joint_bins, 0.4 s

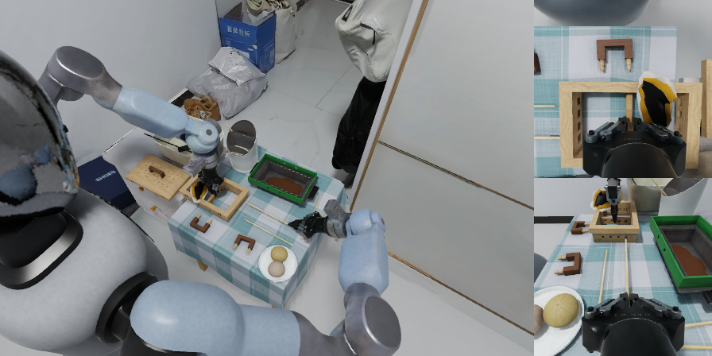R joints -12 45 -36 61 28 8 -64, 505 -152 28, 1 76 -65, 100 -1 0, 4. L joints -36 -62 101 -86 17 -27 46, 472 144 25, 0 1 -100, 1 100 1, 10. Camera -26 -387 1001, 53 33 -78, 52 -86 0

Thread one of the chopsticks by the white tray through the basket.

128 129 128 130 127 125 130 0 128 128 128 128 128 128 128 0
